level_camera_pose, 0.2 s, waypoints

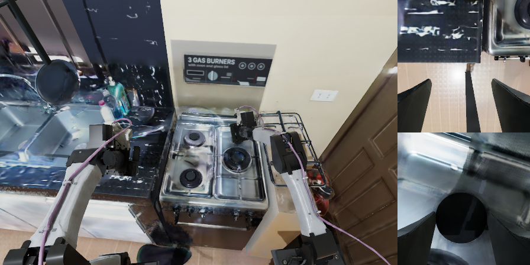R 198 880 762, -20 70 68, 97 3 25, 65. L -283 632 400, 5 82 57, 100 1 -10, 75. Camera 821, -2 74 68, 100 3 0
R549720441480570568597503525065 L429658350505582557600501490075

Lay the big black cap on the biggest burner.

R549712441480568571597503524055 L429658350505582557600501491076
